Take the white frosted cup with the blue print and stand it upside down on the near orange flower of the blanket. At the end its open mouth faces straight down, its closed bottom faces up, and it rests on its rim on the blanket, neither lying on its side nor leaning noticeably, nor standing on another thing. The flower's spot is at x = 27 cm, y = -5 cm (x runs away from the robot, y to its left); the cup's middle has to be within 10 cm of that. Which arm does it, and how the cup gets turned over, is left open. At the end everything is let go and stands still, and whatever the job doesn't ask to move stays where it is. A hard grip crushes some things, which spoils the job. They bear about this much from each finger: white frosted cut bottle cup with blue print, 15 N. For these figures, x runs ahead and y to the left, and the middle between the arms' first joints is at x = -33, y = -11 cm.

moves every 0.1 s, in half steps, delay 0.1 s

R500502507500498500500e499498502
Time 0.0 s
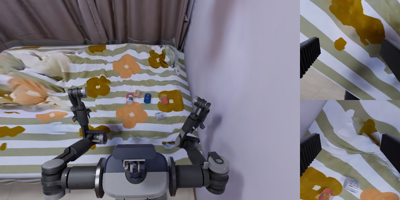C557 R594809387500600500427500432074e562790356 L384810406497600494576506565074e407786363

R502512524499490502500e495494504
R502522548497480501500e491488507
R498534571496472502500e487482511
R489548591499464506500e483478513
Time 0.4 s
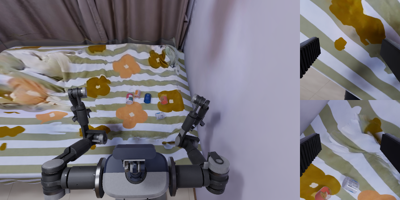C557 R595813397500600499438500422074e561788358 L384810406497600494576506565074e407786363

R474560600499458509500e482474515
R455572608500452512500e479472516
R435578608504450514500e479470516
R412584606506450517500e479468516
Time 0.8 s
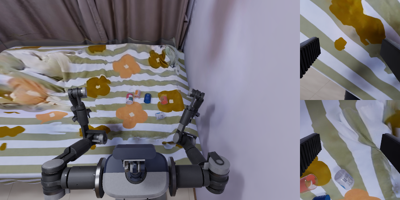C557 R589825418495600501464499407074e558783360 L384810406497600494576506565074e407786363

R390586593505450519500e479468516
R375580580507452520500e480470514
R368572564508456521500e482472510
R372558545508462518500e483476509
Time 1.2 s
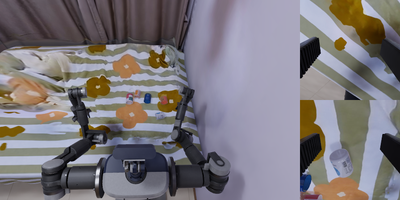C557 R566843438481598503501504400074e554777363 L384810406497600494576506565074e407786363

R383546533506470517500e486478508
R410534519505478515500e490484506
R445518507502488508500e492492502
R475508499e496498500
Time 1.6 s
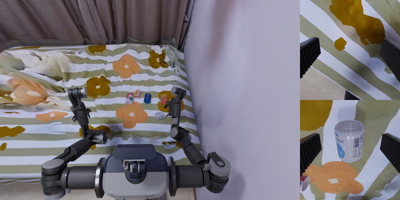C557 R546851446469595504520510403074e552773365 L384810406497600494576506565074e407786363

R492504498
R495504497
R497502498
R498502496
R497502498
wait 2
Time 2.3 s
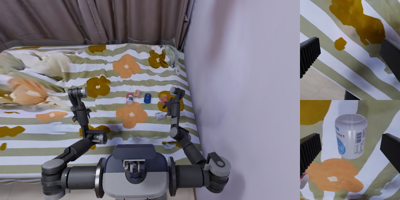C557 R543851446468595503521510403074e552773365 L384810406497600494576506565074e407786363

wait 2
R496512500
R491522499
R488526497
R486526496500498500500e488494497
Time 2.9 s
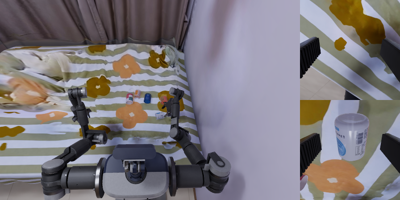C557 R542854446468595503521510403074e552773365 L384810406497600494576506565074e407786363

R488526497e486492496
R480522495
R485522498
R489526498
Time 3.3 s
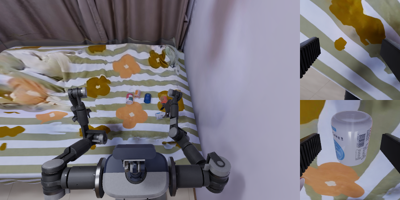C557 R539860446468595503522511403074e551773364 L384810406497600494576506565074e407786363

R489526498
R489526498
R489528498
R489528498
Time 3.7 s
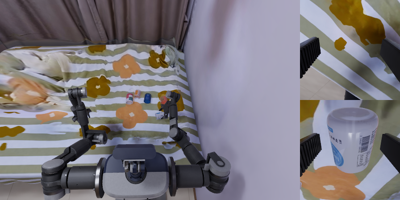C557 R537865446468595503522511403074e551773364 L384810406497600494576506565074e407786363

R492522498e496496500
R495516497500500500491e496494500
R491512499500500500491
R496506500500500500486
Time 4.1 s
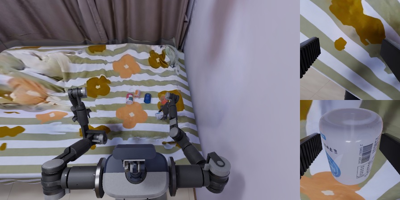C557 R535870445469595503522510403065e552773365 L384810406497600494576506565074e407786363

R498502499500500500493
hold
hold
hold
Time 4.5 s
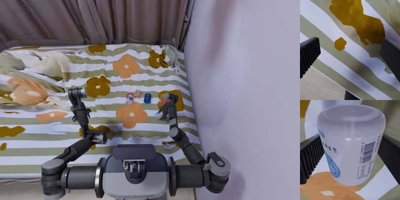C557 R535870446469595503522511403061e551773364 L384810406497600494576506565074e407786363

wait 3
R500488500
R500478500
R494480506511490493500
R489482510522482485500
R481484505523480484500
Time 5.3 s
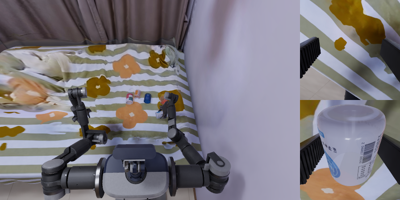C557 R535865447473596509528517406061e547775360 L384810406497600494576506565074e407786363

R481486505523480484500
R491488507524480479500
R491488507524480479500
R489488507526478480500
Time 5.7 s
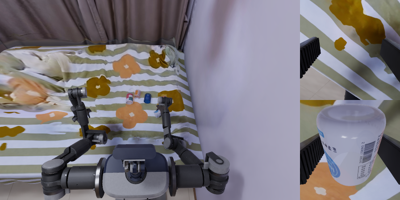C557 R532862449483596522543527414060e542784350 L384810406497600494576506565074e407786363

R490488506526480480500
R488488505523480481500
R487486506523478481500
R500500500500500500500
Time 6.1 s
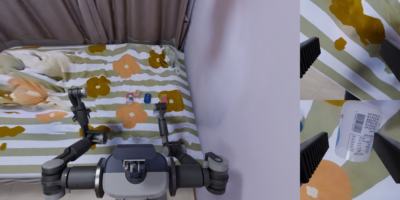C557 R529858452492592539562535430058e542792341 L384810406497600494576506565074e407786363

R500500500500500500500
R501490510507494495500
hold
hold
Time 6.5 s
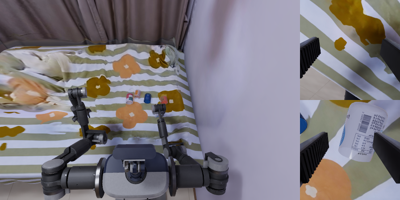C557 R529857452492592539562536430058e542793339 L384810406497600494576506565074e407786363

hold
hold
R505500499493504505517
R512498500485508510517
R513494505487508511513
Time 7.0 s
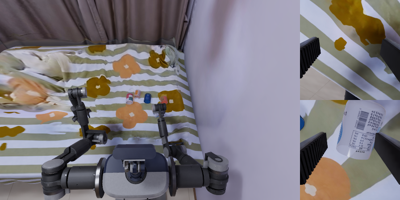C557 R529858451490593536560534427065e542792341 L384810406497600494576506565074e407786363

R513494505489506510505e492468530
R512494503489506510500e490466529
R503494502489508510500
R505496503490506508500
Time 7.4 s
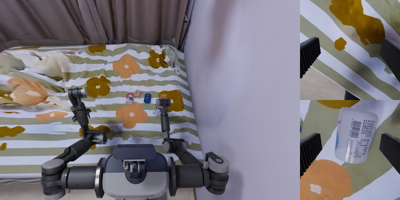C557 R532857451485595527553531421072e542786348 L384810406497600494576506565074e407786363

R508496502491504507500
R510496503491504507500e496472523
R507496504493504508500e492470521
R499496502493504508500
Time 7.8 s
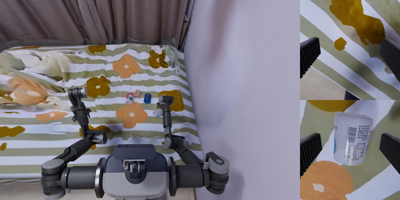C557 R534857451480596522549529417072e543782353 L384810406497600494576506565074e407786363

R502496501494504506500
R506496501495504504500
R506498501
R504498500496502502500e497480512
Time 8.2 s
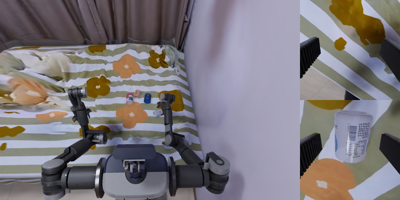C557 R534857451478596519546527416072e544779356 L384810406497600494576506565074e407786363

R504500500494504503500e497476517
R499498502494504506500
R501496503494502506500
R506498501494504506500
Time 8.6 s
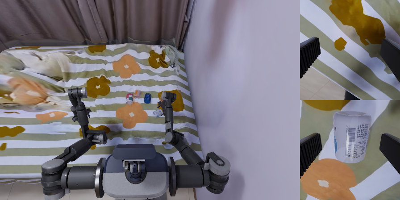C557 R535857451476596515544524413072e545776359 L384810406497600494576506565074e407786363

R508498502495504504500
R506498501495502504500
R504498500495502504500
R506498501e499484509
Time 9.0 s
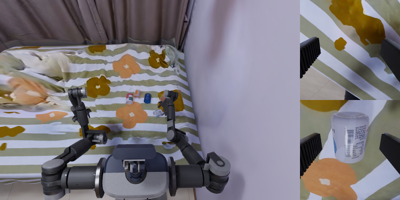C557 R536856451473595512541523412072e547774362 L384810406497600494576506565074e407786363

Re494486506
R496498500
hold
hold
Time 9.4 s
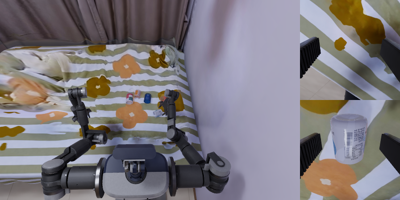C557 R537856451472595511540522411072e547773362 L384810406497600494576506565074e407786363

hold
R492508502500502500500
R484516504500504500500
R486516501
R491516499
R493518500
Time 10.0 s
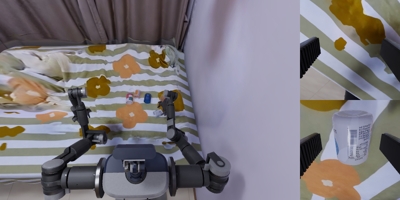C557 R534859452472595512539523411072e547773362 L384810406497600494576506565074e407786363

R493518500
R496518500
R496514500
R496512500
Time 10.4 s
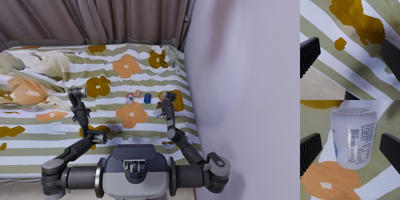C557 R533862452472595512539523411072e548773363 L384810406497600494576506565074e407786363

R496512500
R497512501
R498510499
R498508499
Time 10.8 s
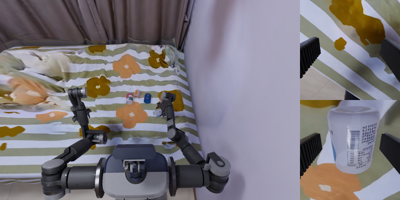C557 R532864453472595512539522411072e548773363 L384810406497600494576506565074e407786363

R497508501
R497508501
R500506500
R500506500e496492502
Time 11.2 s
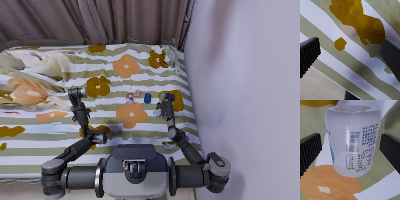C557 R531866452472595512539522411072e549773363 L384810406497600494576506565074e407786363

R500506500e496490502
R494504499
R496504500
R497504501
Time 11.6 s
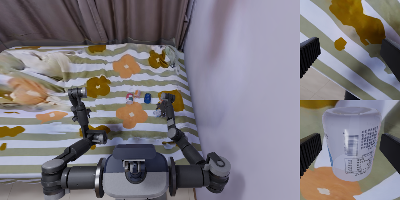C557 R531867452472595512539522411072e549772363 L384810406497600494576506565074e407786363

hold
R500502500500502500492
R500504500500502500492
R498506499500500500493
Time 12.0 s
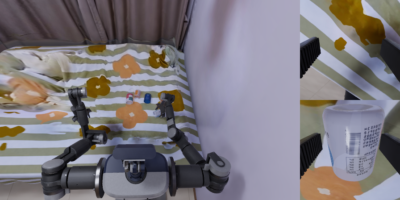C557 R531868453472595512539523411069e549772364 L384810406497600494576506565074e407786363

R498506499
R498506499
R500504500
R500502500499500502494
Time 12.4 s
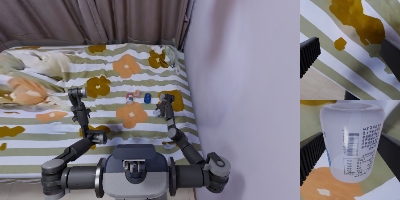C557 R530869453472595512539523411064e549772364 L384810406497600494576506565074e407786363

R500502500499500502494
R502500501500500500495
hold
hold
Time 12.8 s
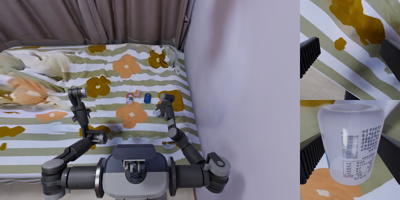C557 R530869453472595512539522410061e549772364 L384810406497600494576506565074e407786363

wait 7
R500490500500500500495
R500480500500500500507
R496476507512492491500
R496478511523484484500
R489482507526482483500
